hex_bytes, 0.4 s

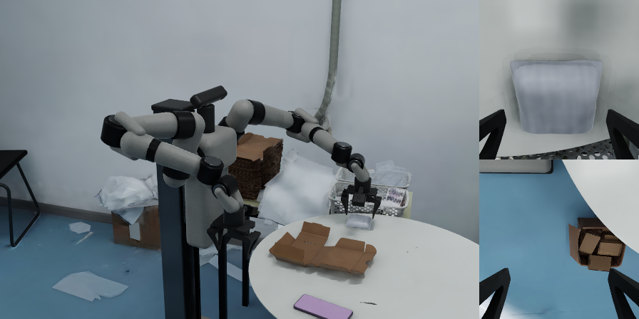R -18 740 1291, -2 100 4, 88 4 -47, 89. L 427 822 1695, 0 100 0, -95 0 33, 89. Base. Camera 865, 0 34 94, 100 0 0

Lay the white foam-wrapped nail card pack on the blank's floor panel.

8008008008008008000308237F292C8028157EF04A800800800
